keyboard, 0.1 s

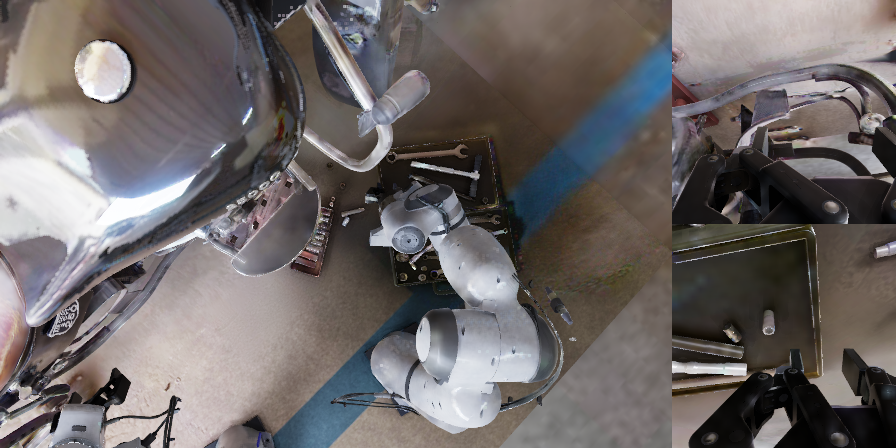R 161 1335 228, -3 88 48, -100 -6 3, 41. L -473 1031 -230, -24 88 40, -86 0 -51, 89. Camera 1399, 1 100 10, 100 -1 0

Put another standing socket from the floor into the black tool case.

R> a14 f1 s1 k1 q1 j1 x1
